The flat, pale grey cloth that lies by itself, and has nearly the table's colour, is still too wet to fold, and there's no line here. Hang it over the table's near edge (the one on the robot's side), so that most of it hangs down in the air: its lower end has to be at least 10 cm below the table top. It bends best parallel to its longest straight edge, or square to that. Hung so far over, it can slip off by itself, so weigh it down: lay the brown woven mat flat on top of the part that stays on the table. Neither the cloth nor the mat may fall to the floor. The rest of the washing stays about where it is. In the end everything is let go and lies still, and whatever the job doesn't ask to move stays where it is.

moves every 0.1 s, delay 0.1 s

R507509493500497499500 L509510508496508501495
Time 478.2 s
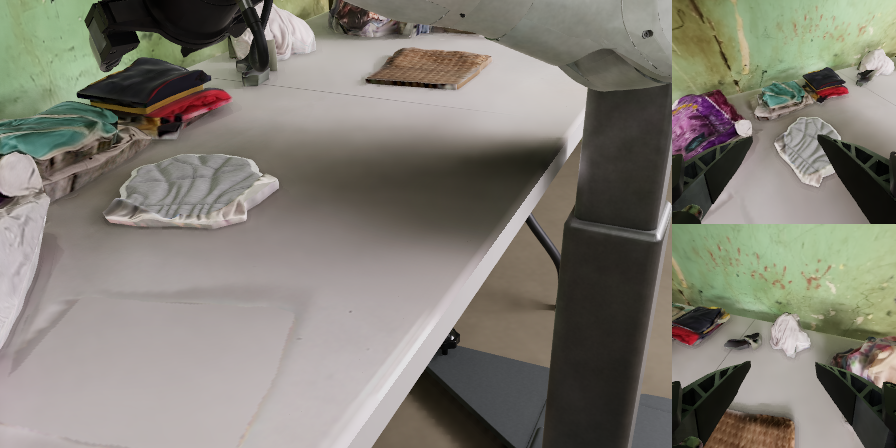C527 R520543588421557522525497597079e609541514 L457545417447559561576502565080e562535393

R515518486499494498500 L518520516493516501495
R526532477498490496500 L525530522490521500490e511487474
R532539471499487495500 L528534524489523501493e510483468
R536544469499487494494 L531537524488525500489
R537545468498487494494 L531537525488525500493
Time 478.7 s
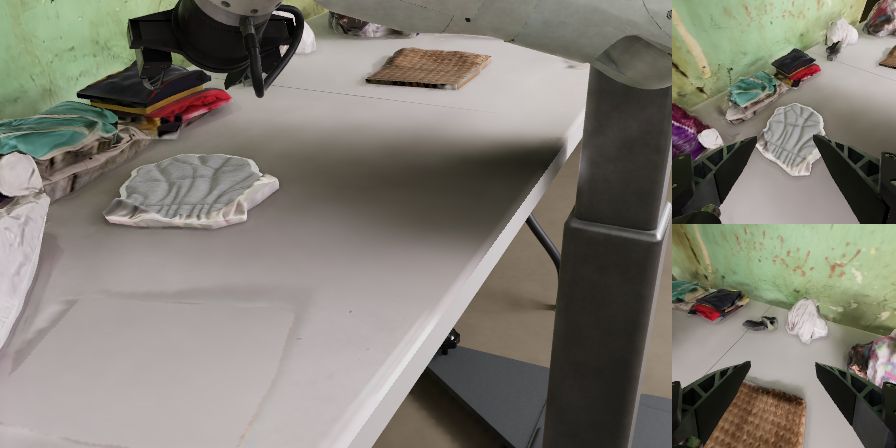C527 R530554578420560508508496600079e619541510 L467556427465567566592512536068e565531385

R537545468497487494494e543490490 L530535525488524501489e495483474
R537545468497487494500e544487494 L531534526489524501493e491480471
R533539474499488494500 L529533521489523500491
R526530479499491495500 L526529520490520500494
R514515488499495498500 L514516512495511500500
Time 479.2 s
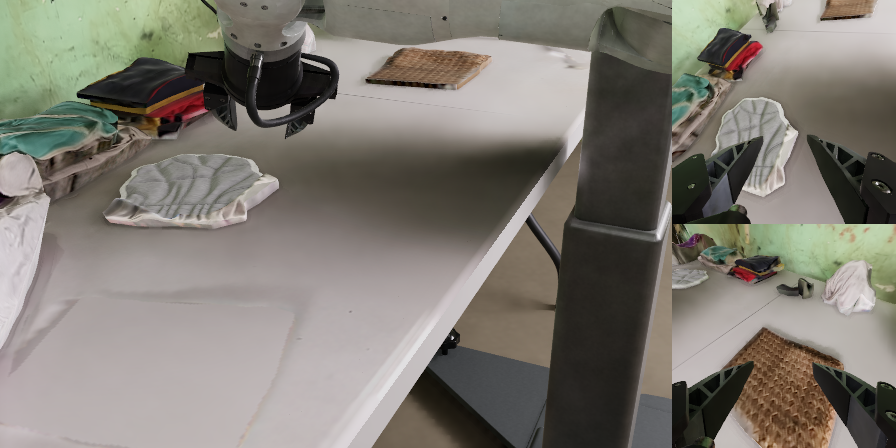C527 R545574563426566490485499599072e636537505 L480573438490580560598517493053e562524374

R506506496e509496503 L505505505499504500500e494493492
Re506497504 Le496494493
L502502499
L501501500
hold
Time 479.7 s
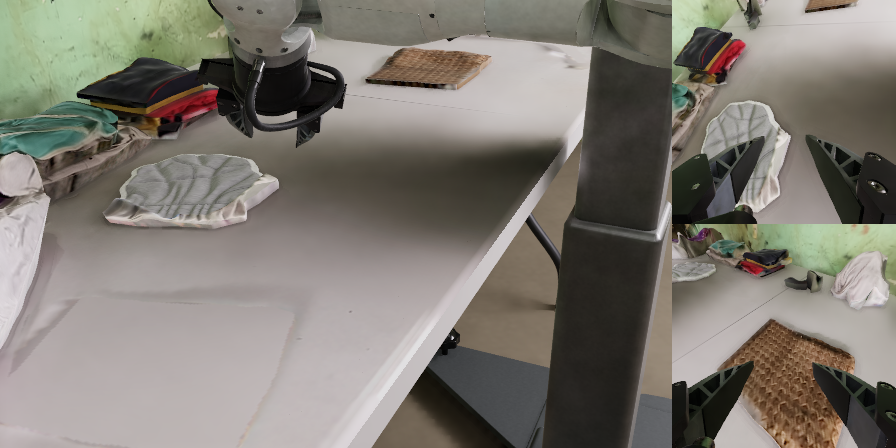C527 R548576561426566487482500598072e639535505 L482575440494581558597518486051e560522372

hold
hold
R495511500500501499483 L496510505
R490522500500501499483 L491519509
R488524499500500500479 L489524511500499500500
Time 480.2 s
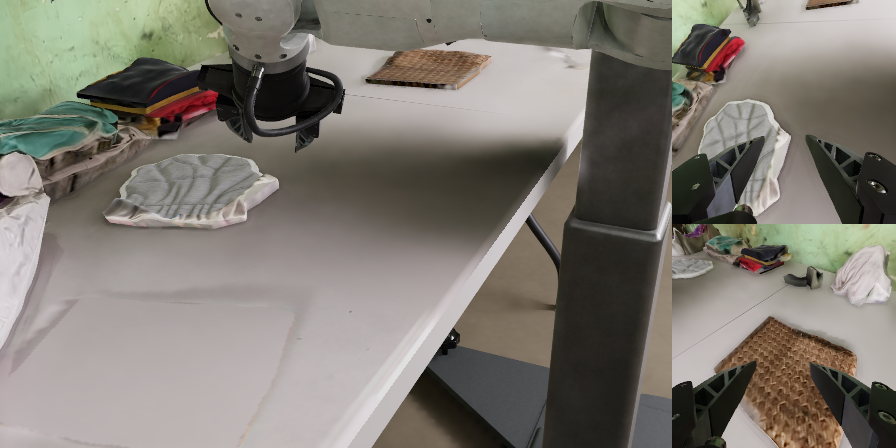C527 R547579562427567488483500599061e639535505 L482578441494581558598517486051e559523373

R489523500500500501487 L488524512
R493519500500500501491 L494519508e491502504
R497516500e499501502 L498515504e496500500
R498514500e500500502 L500514500
R500517500 L500514500
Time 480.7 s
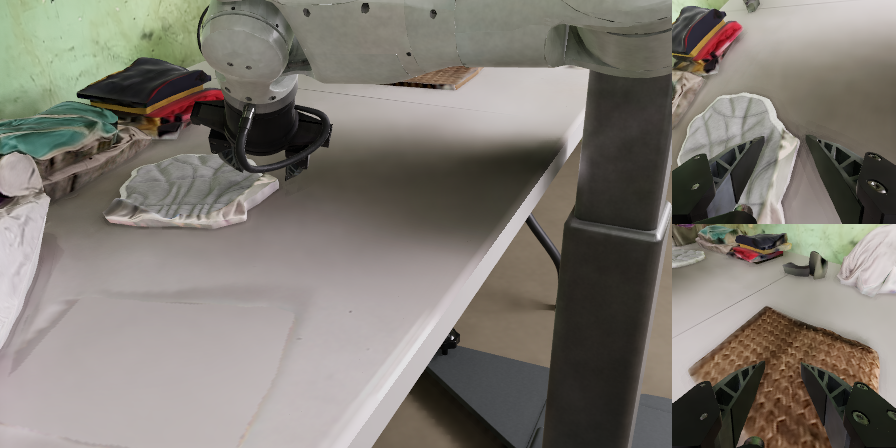C527 R543589562426567488483500599043e636537505 L478588445493581558598517487051e555525376

R501512500 L500508500
R504511499 L500504500
R518511497499501497500 L501503499499499499460
R532510495499502497500 L501503499499499499460
R548511492499502497500 L502502499500500500463
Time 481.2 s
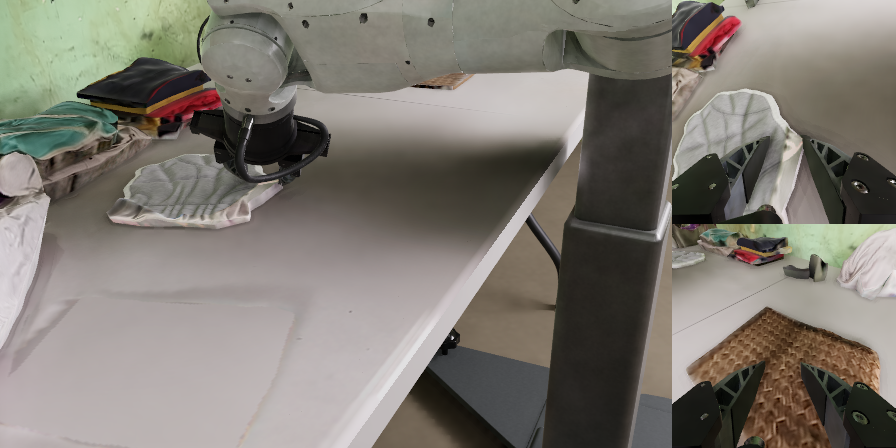C527 R544589562425564488483498599043e637536505 L477590445493581558598518488029e554525377

R555511489499502497500 L502502499500500500481
R559512488498502496500 L501502499500500500490
R559512488498502496500 L500501499500500500491
R559512488498502496500 L500501499500500500491
R559511488498502496500
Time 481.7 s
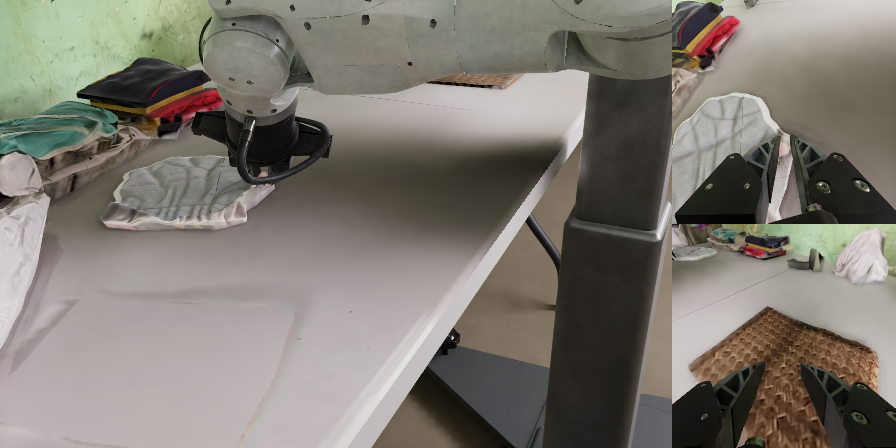C527 R566589559424564490485498599043e647530497 L478590445493581558598518488010e555526377

R500500500500500500500 L500500500
R500500500
R493498499
R506500500
R502501499
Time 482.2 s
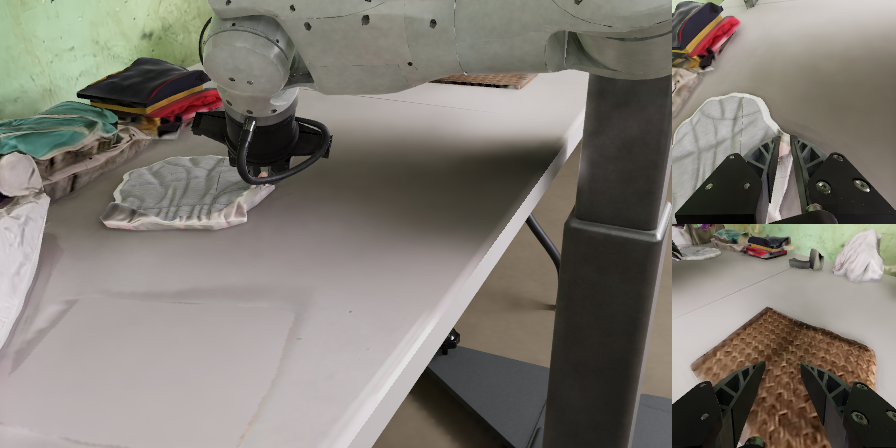C527 R570589559423563490485497599043e650528495 L478590445493581558598518488010e555525377

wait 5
R500506500499499497500 L505496499
R500512500498499494500 L510492499
R500510501498499496500 L513489500
R502508500499500497500 L512487501
R504508499 L506490502
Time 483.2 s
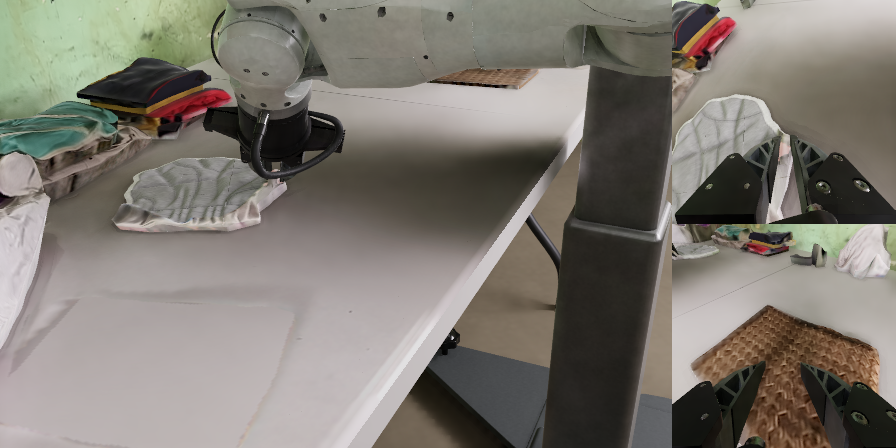C527 R570590559425565488484499599043e650528496 L482588444493582557598517488010e558525375

R504508499 L502494502
R504508499 L499496503
R504508499 L499496503
R504508499 L499496503
R504508499 L499496503
R504508499 L499497502
R504508499 L499498501
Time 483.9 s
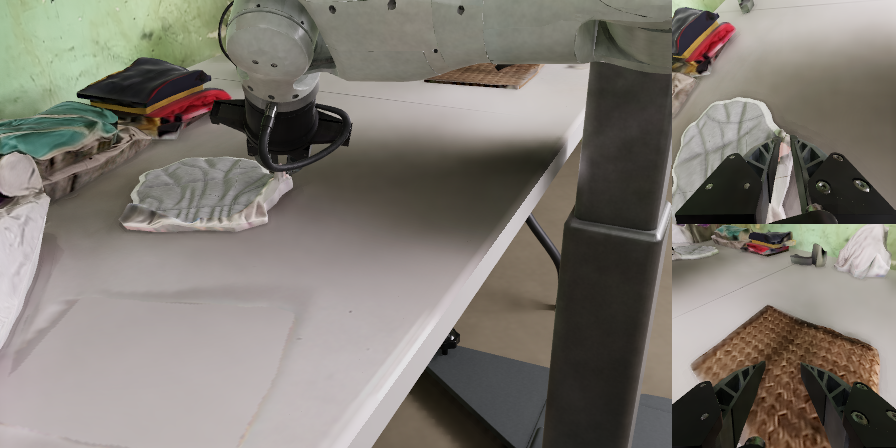C527 R570590559425565488484499599043e650529497 L483587444493581558598517488010e559524374

R504508499
R504508499
R504508499
R504508499
R504508499
R504508499
R504508499
R513506497 L512500497500502500491
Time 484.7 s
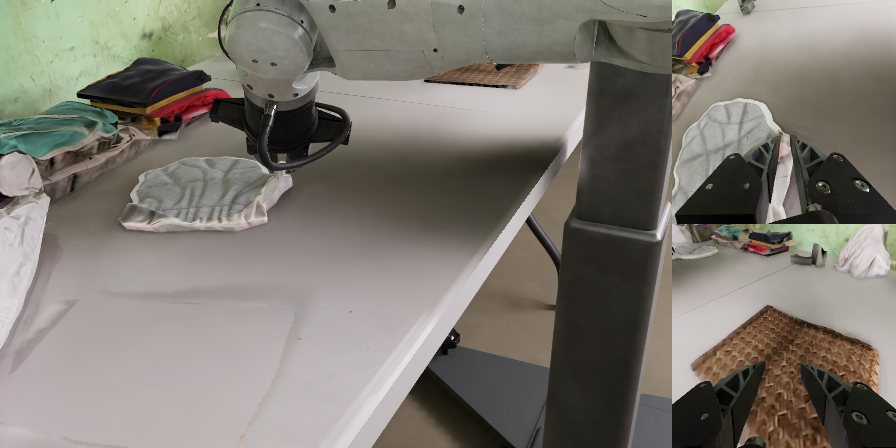C527 R570590559425565488484499599043e650528496 L483587445493581558598517488010e560524374

R522503496 L525500493500504500491
R536504493499501497500 L538501489499505499491
R542505491 L544502487499506499491
R545505491499502498500 L547502486500507499491
R546505491499503498500e521478489 L547502485499507499491
